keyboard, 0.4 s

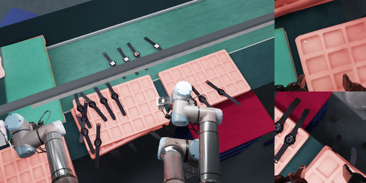R 185 1444 611, -8 99 8, -48 3 -88, 75. L -538 1474 449, 0 100 3, 11 3 -99, 76. Camera 1622, 0 89 45, 100 0 0

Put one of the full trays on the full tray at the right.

R> a1 f5 s3 k1 q1 l1 L> d56 w98 i1 e11 x1
